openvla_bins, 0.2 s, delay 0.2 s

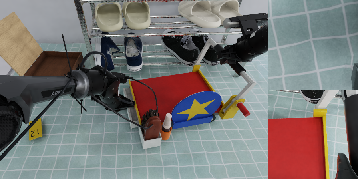R 300 -97 550, -7 16 99, 98 -16 9, 26. L -64 66 619, 5 40 92, 98 17 -13, 0. Camera 538, -1 -69 -72

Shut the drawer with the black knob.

129 128 128 128 128 128 66 138 126 130 128 127 129 0
